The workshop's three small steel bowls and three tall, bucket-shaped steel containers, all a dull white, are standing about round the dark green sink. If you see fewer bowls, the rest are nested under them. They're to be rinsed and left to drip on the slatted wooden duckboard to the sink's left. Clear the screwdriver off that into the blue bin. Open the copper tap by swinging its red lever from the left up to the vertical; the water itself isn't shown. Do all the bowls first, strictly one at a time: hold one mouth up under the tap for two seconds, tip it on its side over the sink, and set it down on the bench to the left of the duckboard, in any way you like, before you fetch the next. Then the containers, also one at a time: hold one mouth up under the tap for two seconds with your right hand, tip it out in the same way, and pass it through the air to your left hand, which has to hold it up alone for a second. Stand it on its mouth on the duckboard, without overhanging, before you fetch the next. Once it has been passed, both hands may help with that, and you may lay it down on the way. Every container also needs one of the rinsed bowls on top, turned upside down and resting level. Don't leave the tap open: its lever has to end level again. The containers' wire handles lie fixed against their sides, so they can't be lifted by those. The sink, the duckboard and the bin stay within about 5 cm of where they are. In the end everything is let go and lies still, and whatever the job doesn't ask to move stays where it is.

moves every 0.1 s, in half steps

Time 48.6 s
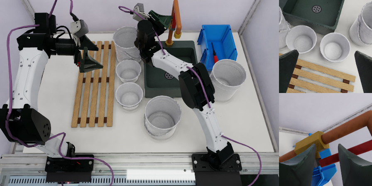C561 R529667438549492587546417467035 L460657377591534522527491404087

R435494446
R420504431498500505500
R409516427494492505500
R405528447490482502500
R401552458480468505500
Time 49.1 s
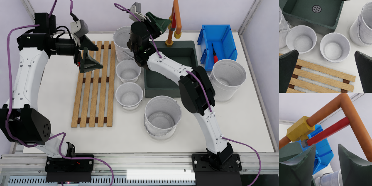C561 R525660425558494582548422460035 L460657377591534522527491404087

R405574467469458505500
R411592469460450510500
R408600468456442514500
R403610466453438517500
R407610475457446511500
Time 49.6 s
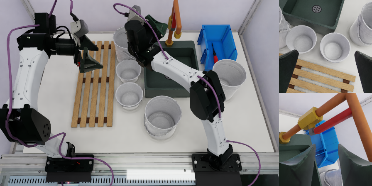C561 R521661419545508589561425476035 L460657377591534522527491404087

R405620471453446513500
R411614479461456507500
R411614470457450511500
R409610461454448515500
R404608450450442521500
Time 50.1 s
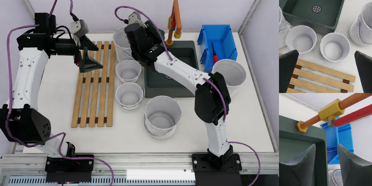C561 R517668416529524592569428497035 L460657377591534522527491404087

R403606443447440524500
R402612440444440526500
R410608449451450518500
R411612446451450518500
R416618442449450519500
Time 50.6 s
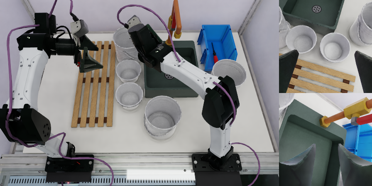C561 R511673410506541591576439523035 L460657377591534522527491404087

R415618436445446523500
R413610430444444526500
R416604429443444529500
R416606424442444527500
R414608419440444528500
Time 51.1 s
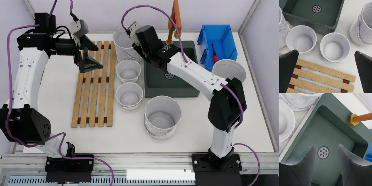C561 R506680404481557580575456549035 L460657377591534522527491404087

R414610414438444529500
R415608411438442529500
R418604408438442529500
R419598405439442530500
R427584415449452523500
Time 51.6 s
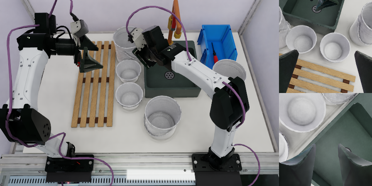C561 R501689398457568560567479571035 L460657377591534522527491404087

R429582414451454523500
R432578415452456520500
R435578416452456520500
R441574426457462516500
R444576427459464512500
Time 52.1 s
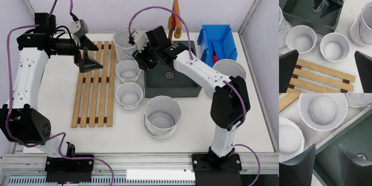C561 R497690393444568546559494580035 L460657377591534522527491404087

R447580428459466510500
R447584428459464510500
R451588428458464509500
R452592430456464509500
R452594430457466507500
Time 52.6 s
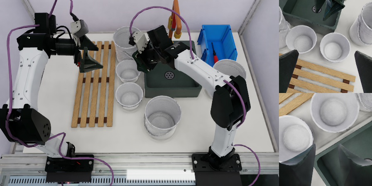C561 R495690390437567539554501584035 L460657377591534522527491404087

R454592433460468505500
R457586436464472503500
R461580439466474503500
R462580442468476502500
R463578444468476502500
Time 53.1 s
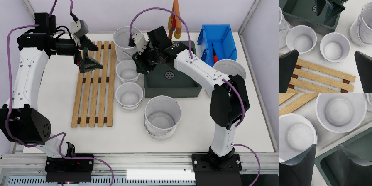C561 R494693389434567533550506586035 L460657377591534522527491404087

R463578444468478502500
R468572449470480501500
R474554457476484500500
R475526465484486503500
R478502475492488506500
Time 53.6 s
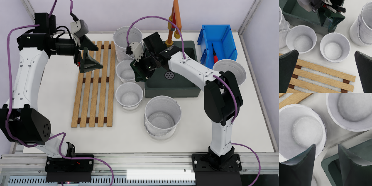C561 R492703383434572520545517588035 L460657377591534522527491404087

R485490487499492507500
R493490499
R497492503
R500494504
R501494506
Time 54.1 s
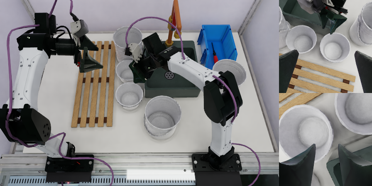C561 R490703382432571517542519589035 L460657377591534522527491404087

R501494506
R501494506
R501494506
R501494506
R501494506
R502496504
R502496504
R503496503
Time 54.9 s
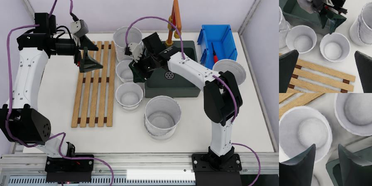C561 R490702382431571518542518589035 L460657377591534522527491404087

R503498501
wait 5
R501496502
R500494500
R500496500
R492516502
R484534503
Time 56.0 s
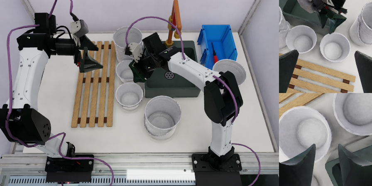C561 R490703382431570519542517589035 L460657377591534522527491404087

R481546502
R480552500
R479554498
R482558499495500498500
R484556499492500497500
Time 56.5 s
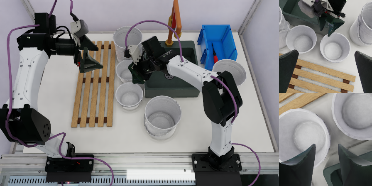C561 R489706383431569521541515590035 L460657377591534522527491404087

R488556499492502497500
R489558496489502496500
R490558493489502496500
R490558493489500496500
R490556493489500496500
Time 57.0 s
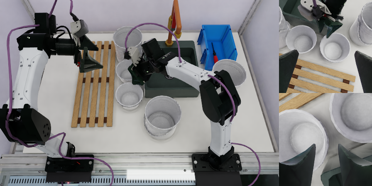C561 R488709384431569521542515590035 L460657377591534522527491404087

R491550491489500496500
R491544491492500497500
R491540491492500497500
R491538491492500497500
R490534493492500497500
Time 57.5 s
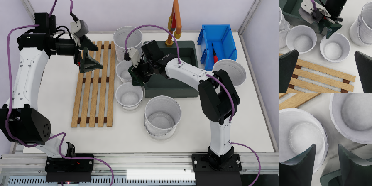C561 R488711384431569521542515590035 L460657377591534522527491404087

R492532493492500497500
R497524495492502497500
R499510498
hold
hold
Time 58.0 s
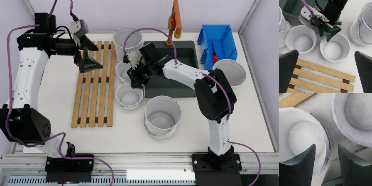C561 R487716382432571518542518589035 L460657377591534522527491404087

R501496502
hold
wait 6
R500496500500500500464
R500496500500498500464
R500496500500498500477
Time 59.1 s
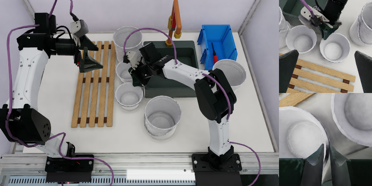C561 R487716382432571518543518589008 L460657377591534522527491404087

R498496501501498502493
R498496501501498502493
R498496501500498500493
R498496501
hold
R496496502
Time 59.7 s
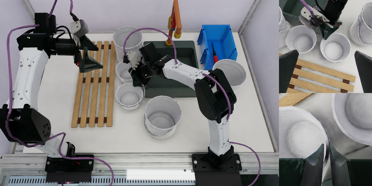C561 R488716382432572517543519589008 L460657377591534522527491404087

R497496503
R497492503
R497488503
R497464503
R496440502
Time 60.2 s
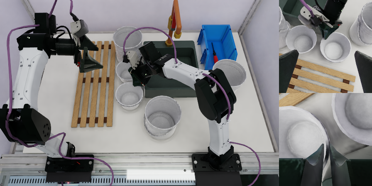C561 R488714382433572517542519589008 L460657377591534522527491404087

R496398502
R500366500
R502390495
R506426489
R513470481
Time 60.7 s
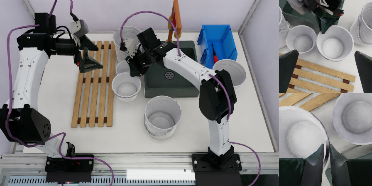C561 R486699385432570519542517589008 L460657377591534522527491404087

R513484481
R508480488
R506476493
R504476494504500505493
R502478495504500505493
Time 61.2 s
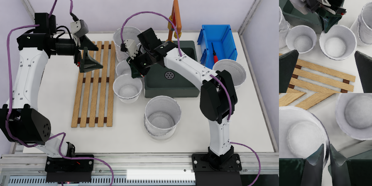C561 R487699383433572517542519589008 L460657377591534522527491404087

R503484497
hold
R500512500
R497518499
R496512502
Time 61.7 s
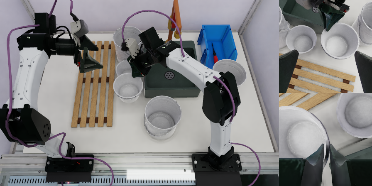C561 R488696382432571518542518589008 L460657377591534522527491404087

R497508503
R495506504
R495506503
R496508502
R498508501
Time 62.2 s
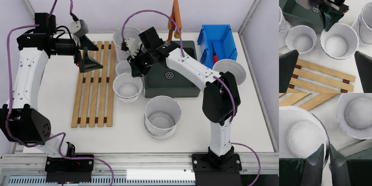C561 R487696383431570518542517589008 L460657377591534522527491404087

R500508500
R500508500
R500508500
R532478498501514497493
R563446497504528498493
R594414498508540498493
R615378506516550501493
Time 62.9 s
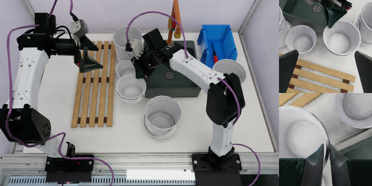C561 R494694381434572523549518585008 L460657377591534522527491404087

R590386509517540503493
R584410505513538500493
R580444501508536498493
R588464499503536497493
R600462498504538498493
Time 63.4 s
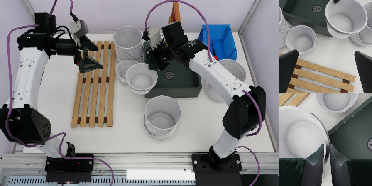C561 R508681383438568540564513576008 L460657377591534522527491404087

R609448502509540500493
R606446501510540502493
R606456500509538505493
R605468502507536506493
R603478503504536505493
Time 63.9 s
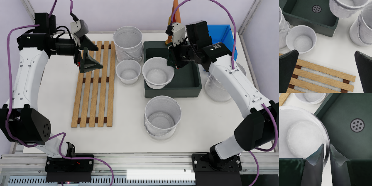C561 R527675384447565554578513561008 L460657377591534522527491404087

R599484514503534505493
R592488522503530505493
R585492522501528506493
R575504534498524505493
R562512544497520503493
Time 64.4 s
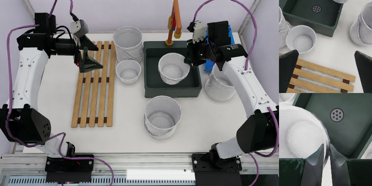C561 R545677388456566561587516546008 L460657377591534522527491404087

R549516550497516503493
R536528567496512500493
R524524577499510498493
R516510583503506497493
R513490567509504496493
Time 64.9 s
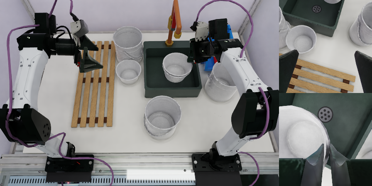C561 R550689398460572556590520539008 L460657377591534522527491404087

R510482559511504495493
R509480553513504494493
R507482554510504493493
R508488551510504493493
R509488544509504491493
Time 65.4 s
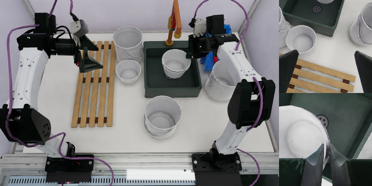C561 R550692404460573556590520538008 L460657377591534522527491404087

R510484537509504491493
R510478537510504493493
R510478537510504493493
R510480535510504493493
R509482533509504491493
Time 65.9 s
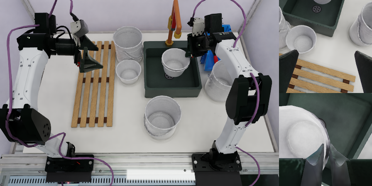C561 R550694408461574555590519538008 L460657377591534522527491404087

R512478530509504491493
R510474526510504493493
R509472520510504493493
R510472517510504493493
R510472517510504493493
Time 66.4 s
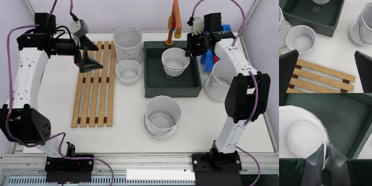C561 R550694409462574556591518538008 L460657377591534522527491404087

R509472516510504493493
R507474515509504496493
R504482509505502497493
R502490504
R501494502
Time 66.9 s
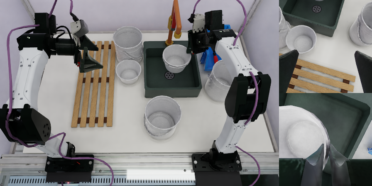C561 R552691412464572559592515537008 L460657377591534522527491404087

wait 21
R500496496
R502494495502498499493
R510482480510496498493
R518472463517492494493
R526454442529486491493
R531442433538482487493
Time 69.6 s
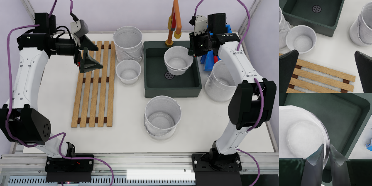C561 R553687405463569562590510543008 L460657377591534522527491404087

R529440443546480481493
R519450456548480476493
R507466472547478472493
R501480484543480469493
R494490496543480465493
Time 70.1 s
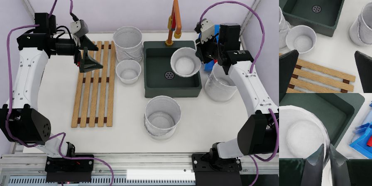C561 R556677396462556573584488552008 L460657377591534522527491404087

R487492500544482462493
R485492505546484461493
R487488510546486461493
R491486518548488460493
R491486519550488459493
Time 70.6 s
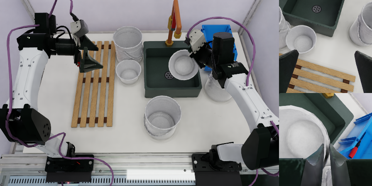C561 R551675394461545580569457558008 L460657377591534522527491404087

R491488518550488459493
R490486516550490459493
R490482516552490460493
R490480516554490460493
R491480513555490461493
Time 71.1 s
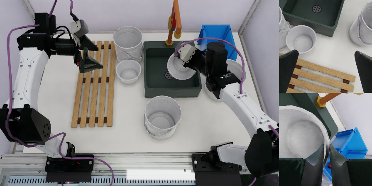C561 R547675394459536584552434554008 L460657377591534522527491404087

R490478511555490461493
R487476510556490463493
R485474507558490462493
R482476504558492464493
R479476498558492464493
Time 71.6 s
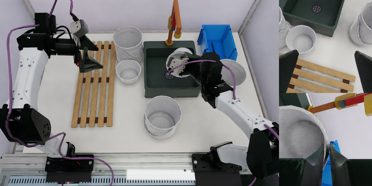C561 R542676394454522586527412538008 L460657377591534522527491404087

R476478496558492464493
R476478496556494468493
R482482499547498474493
R486490502538500478493
R492494502532504483493
